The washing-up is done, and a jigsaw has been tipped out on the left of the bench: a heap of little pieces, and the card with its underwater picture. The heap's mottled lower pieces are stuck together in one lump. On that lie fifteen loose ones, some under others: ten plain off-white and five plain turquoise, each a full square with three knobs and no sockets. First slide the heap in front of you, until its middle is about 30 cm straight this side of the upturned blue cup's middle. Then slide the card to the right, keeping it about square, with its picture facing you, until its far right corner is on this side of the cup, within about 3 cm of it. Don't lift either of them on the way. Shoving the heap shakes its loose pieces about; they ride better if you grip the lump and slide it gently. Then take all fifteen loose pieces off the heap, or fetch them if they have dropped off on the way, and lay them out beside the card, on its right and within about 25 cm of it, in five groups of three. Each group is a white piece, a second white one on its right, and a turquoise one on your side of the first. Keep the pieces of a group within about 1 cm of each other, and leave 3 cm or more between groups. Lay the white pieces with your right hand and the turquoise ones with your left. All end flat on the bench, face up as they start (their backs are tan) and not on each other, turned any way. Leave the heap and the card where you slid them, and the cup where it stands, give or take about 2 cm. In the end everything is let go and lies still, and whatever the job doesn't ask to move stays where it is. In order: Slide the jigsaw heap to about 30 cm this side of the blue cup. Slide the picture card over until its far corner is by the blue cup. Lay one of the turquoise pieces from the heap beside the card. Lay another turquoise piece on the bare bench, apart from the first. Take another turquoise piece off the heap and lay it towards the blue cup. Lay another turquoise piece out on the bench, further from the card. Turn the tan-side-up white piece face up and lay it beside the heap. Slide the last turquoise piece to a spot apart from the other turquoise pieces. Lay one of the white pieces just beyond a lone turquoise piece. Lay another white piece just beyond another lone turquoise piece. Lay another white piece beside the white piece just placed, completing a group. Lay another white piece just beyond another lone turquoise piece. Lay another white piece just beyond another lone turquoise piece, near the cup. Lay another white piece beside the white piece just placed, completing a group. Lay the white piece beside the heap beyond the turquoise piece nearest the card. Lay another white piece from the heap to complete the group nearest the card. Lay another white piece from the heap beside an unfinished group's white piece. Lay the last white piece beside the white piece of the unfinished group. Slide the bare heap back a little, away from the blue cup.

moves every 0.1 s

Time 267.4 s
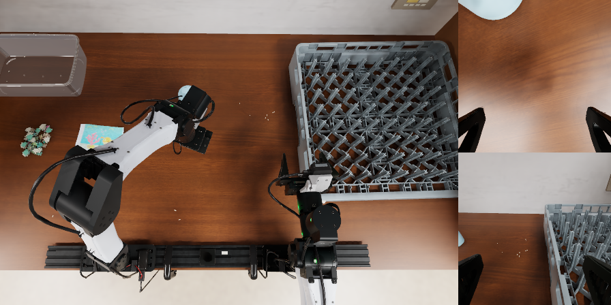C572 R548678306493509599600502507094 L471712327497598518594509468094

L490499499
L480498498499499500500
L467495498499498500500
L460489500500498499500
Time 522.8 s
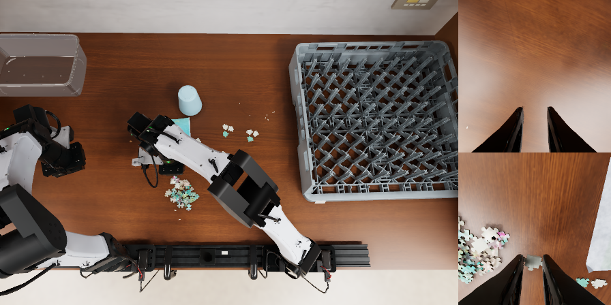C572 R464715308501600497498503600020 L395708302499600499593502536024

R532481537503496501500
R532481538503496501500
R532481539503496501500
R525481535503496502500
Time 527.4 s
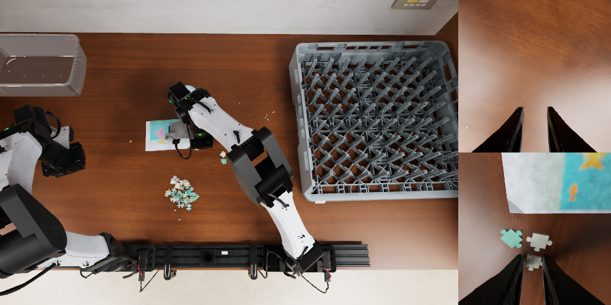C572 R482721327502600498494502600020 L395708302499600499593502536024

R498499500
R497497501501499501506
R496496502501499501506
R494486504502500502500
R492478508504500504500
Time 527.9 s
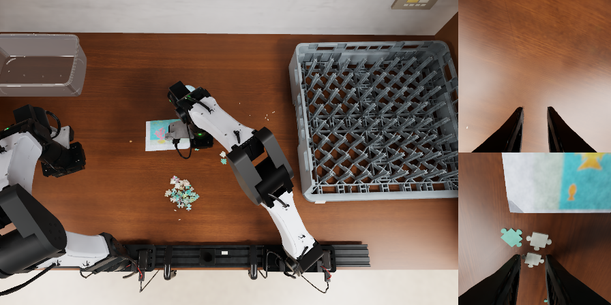C572 R482720328502600499494501600026 L395708302499600499593502536024

R489475505504503504500
R489476500504507502500
R488483489503514500500
R485489480502520499500
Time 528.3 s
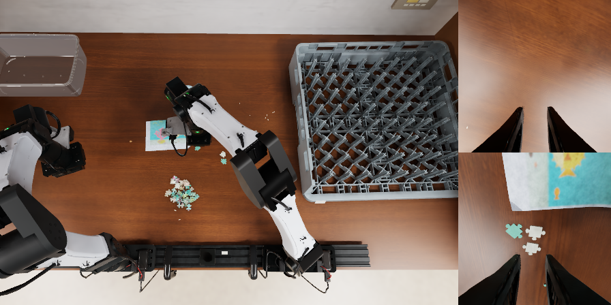C572 R479713327500600502501498600026 L395708302499600499593502536024

R485493473502523497500
R488497469501526496500
R492501468500528495500
R494503468500529494500
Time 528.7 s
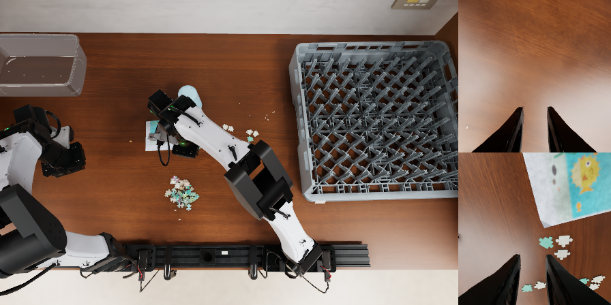C572 R473711318502600502523498597026 L395708302499600499593502536024

R494502469500529494500
R494501469501529494500
R493501470501529495500
R493501470501529495500
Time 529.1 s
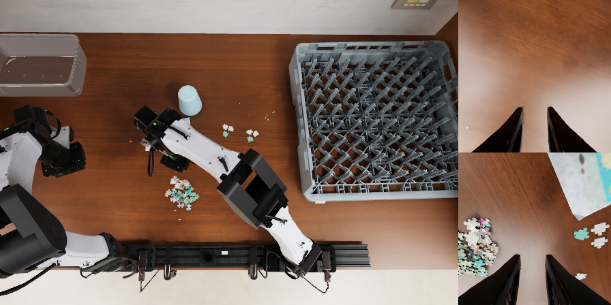C572 R469710308506600499547498588026 L395708302499600499593502536024

R493501469500529495500
R493501469500529495500
R491500470500529495500
R490500472500527496500
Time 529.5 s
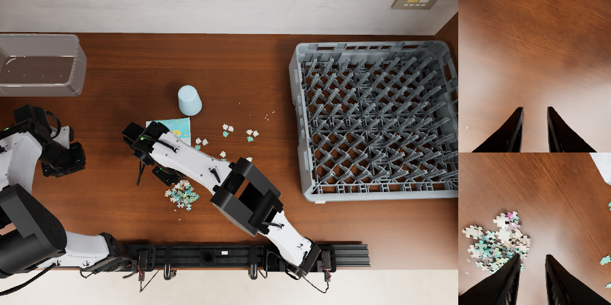C572 R467710298512599496567495574026 L395708302499600499593502536024

R489501481501522498500
R488503485501517499500
R490505487501514499500
R491507487500511499500
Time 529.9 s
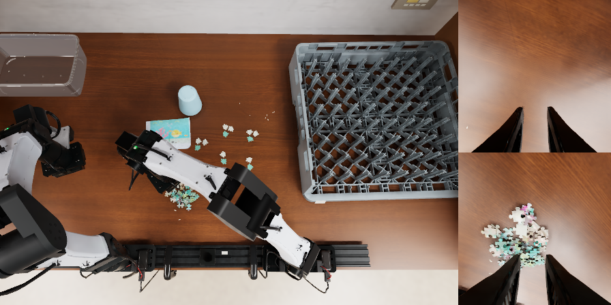C572 R465710293512599495578494562026 L395708302499600499593502536024

R492507490500508499500
R495510494500505499500
R496513497500503499500
R498516497
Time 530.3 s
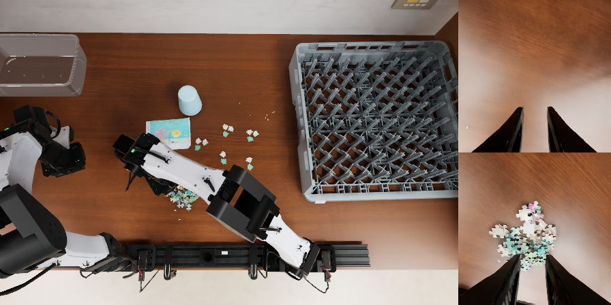C572 R463710292511599494581495558026 L395708302499600499593502536024

R499516497500502497500
R502518496499501496500
R502520496499501496500
R502520496499500496500
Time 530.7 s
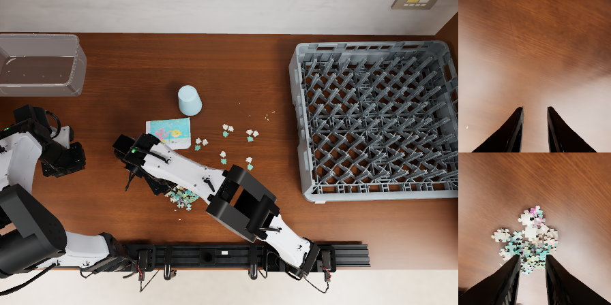C572 R463711292509599495582495557026 L395708302499600499593502536024

R503519495499500496500
R503518495499500496500
R504517495498500495500
R503515496499500496500
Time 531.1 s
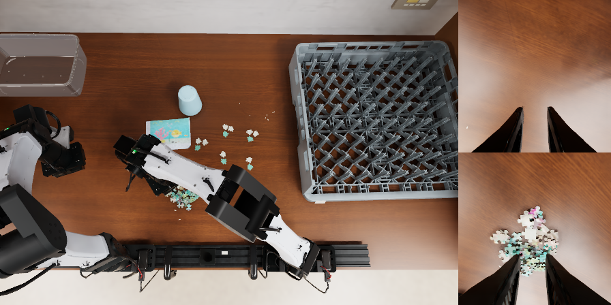C572 R463712292509599495582495558026 L395708302499600499593502536024

R502515496499500496500
R503515496499500496500
R503513497499501496500
R502509498
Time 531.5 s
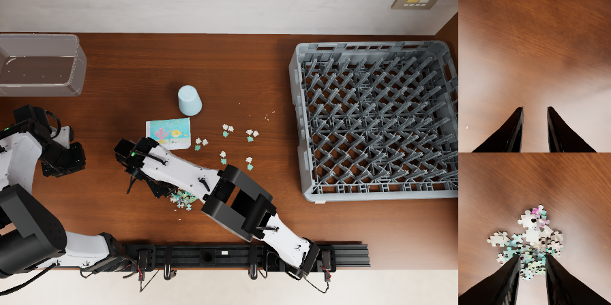C572 R463715290512599494582494557026 L395708302499600499593502536024

R501503500
hold
hold
hold
R500501502500500500506
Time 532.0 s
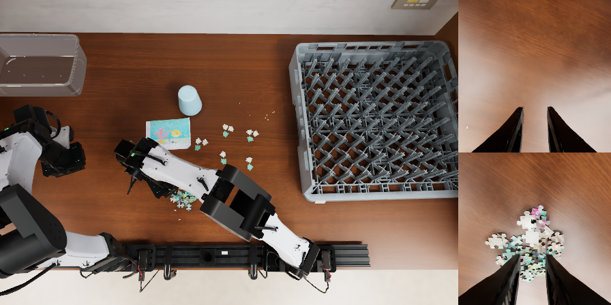C572 R463715290513599493582493557027 L395708302499600499593502536024

R501503503500500500506
R501506503
R501508503
R502507502
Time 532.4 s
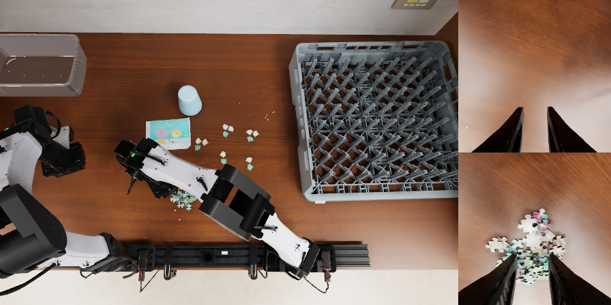C572 R463716291512599494582494557031 L395708302499600499593502536024

R503505502
R502503502
R502502502
R502502502
R502502502
R502502502
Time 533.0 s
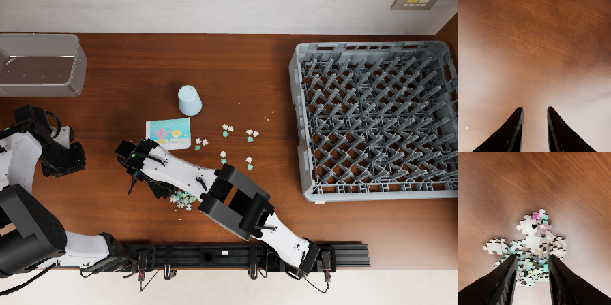C572 R463717290513599493582493557031 L395708302499600499593502536024

R501501501
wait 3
R500501501
R500501501
R500501502
R500502502
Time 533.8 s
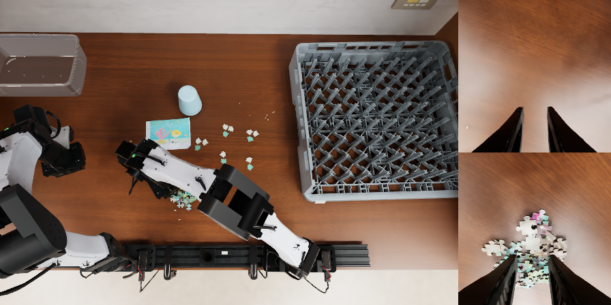C572 R463718290513599493582493557031 L395708302499600499593502536024

R500501502
hold
hold
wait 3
R501503501500500500488
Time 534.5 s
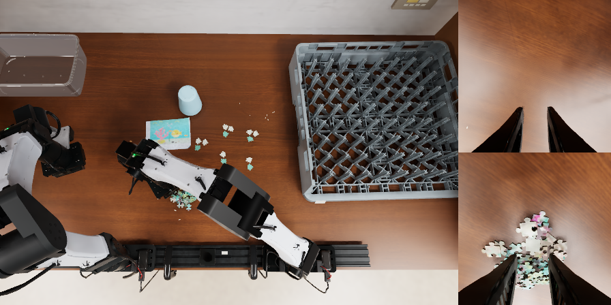C572 R463718291513599493582493557028 L395708302499600499593502536024

R501504501500500500488
R501505500500500500494
R500505500
R500504500
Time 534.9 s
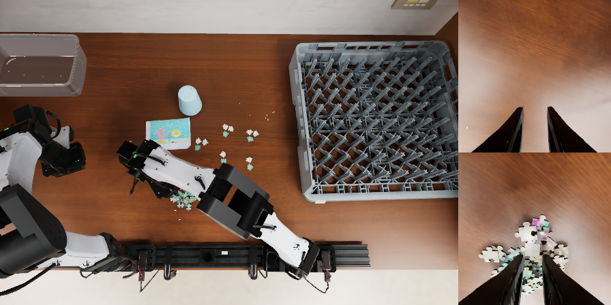C572 R463720291513599493582493557020 L395708302499600499593502536024

R501503500
hold
hold
hold
hold
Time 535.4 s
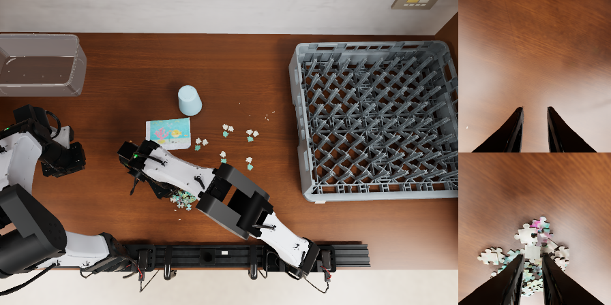C572 R463720291513599493582493557020 L395708302499600499593502536024

R500500500500500500490
R500500500500500500490
hold
hold
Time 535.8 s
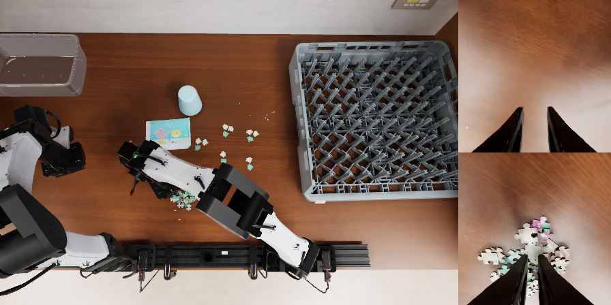C572 R463720291513599493582494557012 L395708302499600499593502536024

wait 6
R501499499
R502499498
R503498497
R504498496
R504497496
R504497496
R504497496
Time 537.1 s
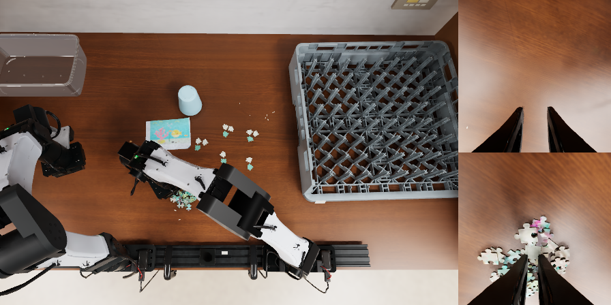C572 R463720291512599493582494557012 L395708302499600499593502536024

R504497496
R503497496
R503497496
R503497496
R503497496
R503497496
R503497496
R502494497
R501491497501500501500
R500489498
R500487498501500502500
R499487498
R499487498
R499488498
R499488498
R499487498
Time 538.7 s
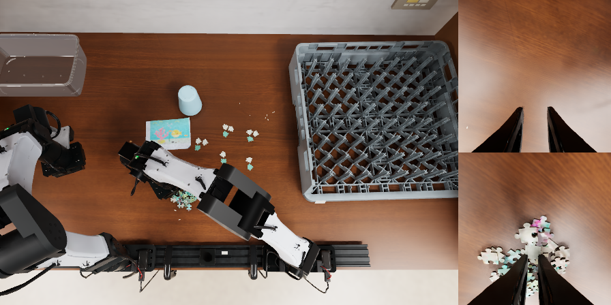C572 R464720291512599494582494557012 L395708302499600499593502536024

R499488499
R497489499502500503500
R497492500
R498496500
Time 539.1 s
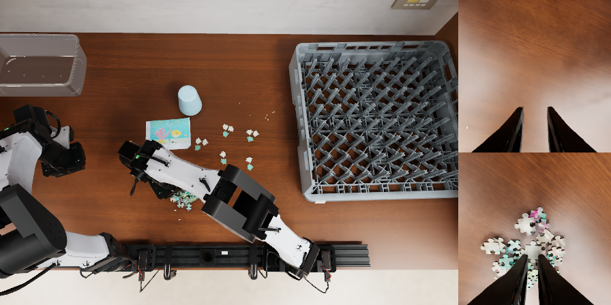C572 R464717290510599495582495557012 L395708302499600499593502536024

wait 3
R494496502501500502500
R489490505502500504500
R488485505502500504500
R487480506502500504500
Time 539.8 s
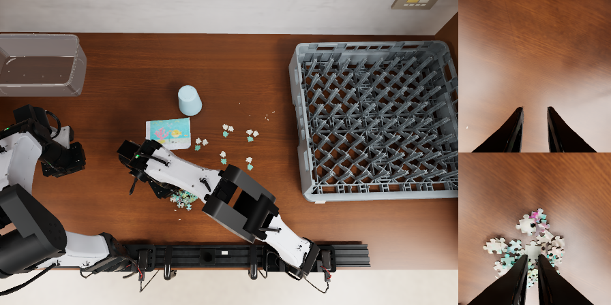C572 R463716291509599495582495557012 L395708302499600499593502536024

R491479508502499505500
R496481509502497506500
R507485514502494507500
R518489519502491507500
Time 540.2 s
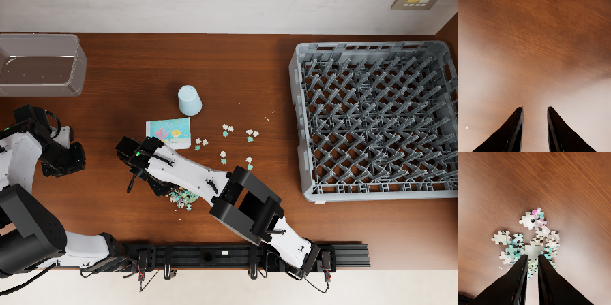C572 R464711293505600498581498559012 L395708302499600499593502536024

R530496524501490505500
R535499526500489504500
R528501520499489503500
R527500519499488504500
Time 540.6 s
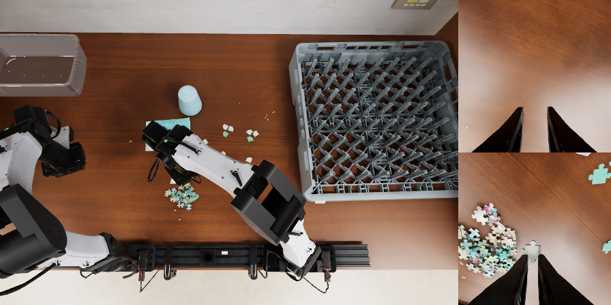C572 R475710300501600500577499564012 L395708302499600499593502536024

R527500520499488505500
R524500517499489505500
R525500518499489505500
R527501518498488506500
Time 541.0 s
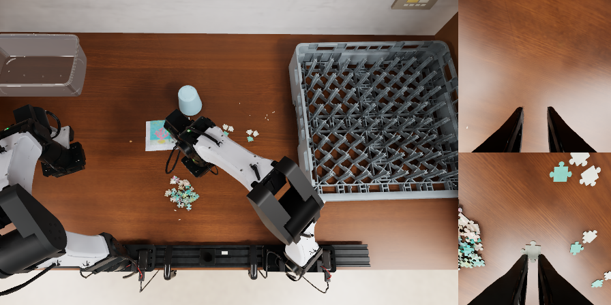C572 R485710306498600501572501569012 L395708302499600499593502536024

R523501516498489505500
R525500518498488506500
R525500519498487507500
R522501515498488506500
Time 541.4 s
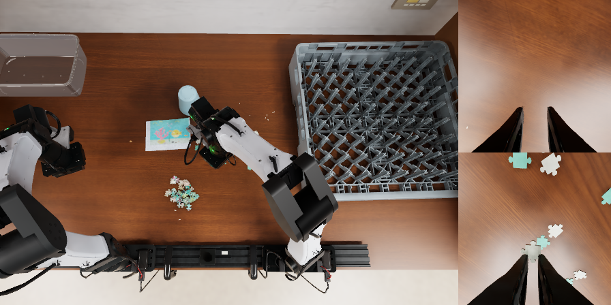C572 R496710313494600499568504573012 L395708302499600499593502536024

R520503515499488507500
R517504513498487507500
R513503509498489506500
R507507506498490506500
